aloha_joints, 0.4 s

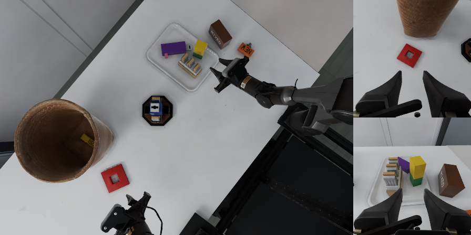R joints 21 98 -24 26 -41 -9, 379 -253 93, 87 -6 -50, -7 -100 0, 43. L joints 5 73 -44 -7 30 6, 323 323 173, 57 3 -82, 4 -100 -1, 42. Camera 335 44 938, 5 -6 -100, -77 -64 0
[0.092, 1.280, -0.765, -0.126, 0.523, 0.097, 0.42, 0.361, 1.713, -0.424, 0.459, -0.723, -0.150, 0.43]

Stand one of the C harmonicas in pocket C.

[0.092, 1.280, -0.765, -0.126, 0.523, 0.097, 0.42, 0.481, 1.690, -0.479, 0.609, -0.680, -0.248, 0.43]
